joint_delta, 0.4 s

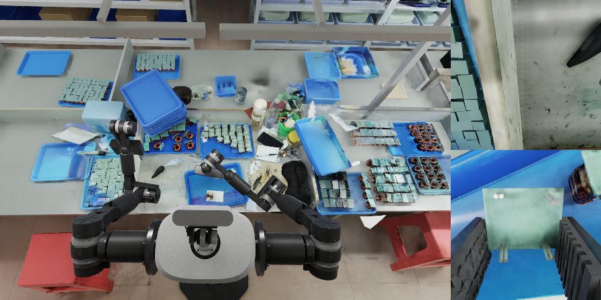R joints -55 106 41 -86 3 113 62, 429 15 69, 28 -5 -96, -18 -98 0, 34. L joints -124 -99 96 -109 7 145 -3, 483 427 167, -3 -1 -100, -3 -100 1, 80. Camera -107 -45 1378, 47 -1 -88, 1 -100 2

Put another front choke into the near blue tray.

R488493491513496475506495
